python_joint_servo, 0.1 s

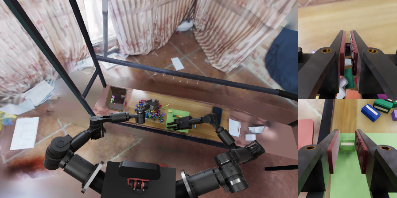R joints -89 52 85 -102 86 63 -60, 411 -171 28, 5 66 -75, 100 -6 1, 22. L joints 29 97 -28 -49 -15 49 -68, 632 -53 22, 60 -32 -73, -40 -91 6, 7. Camera -89 -27 1435, 46 3 -89, 10 -99 2
right.servo_j([-1.553, 0.916, 1.475, -1.778, 1.506, 1.093, -1.047])
right.gripper.move(0.022)
left.servo_j([0.509, 1.700, -0.481, -0.850, -0.265, 0.849, -1.178])
left.gripper.move(0.007)

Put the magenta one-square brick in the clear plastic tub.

right.servo_j([-1.548, 0.922, 1.471, -1.772, 1.501, 1.093, -1.047])
right.gripper.move(0.021)
left.gripper.move(0.003)
